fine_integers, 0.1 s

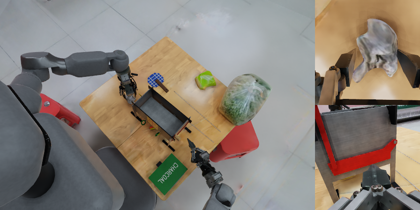R 431 -131 118, 27 95 -17, 96 -27 0, 0. L 387 298 26, -10 -23 -97, -92 38 1, 57. Camera 171 -177 1111, 26 28 -93, 73 -68 0
43118,-13069,11795,-15574,-11732,-13022,0,38739,29840,2551,16205,-24259,2030,5675

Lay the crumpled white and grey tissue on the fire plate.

43136,-13061,11802,-15576,-11719,-13029,0,38922,29517,4844,16152,-24318,2136,5038
